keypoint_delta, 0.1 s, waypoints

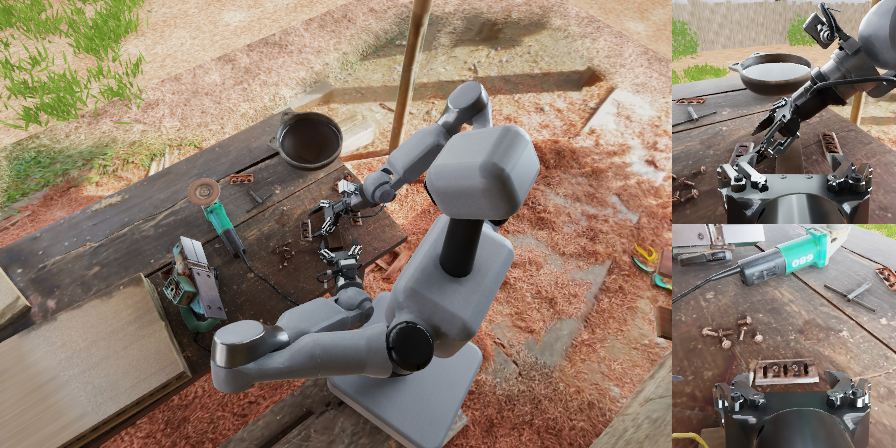R -81 1205 709, -74 67 -8, -10 1 100, 87. L 9 1140 623, -14 40 90, 99 0 15, 87. Camera 1228, 0 86 51, 100 -1 0

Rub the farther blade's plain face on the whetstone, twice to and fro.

R504484499501499494498498503 L499501499506499501497500501
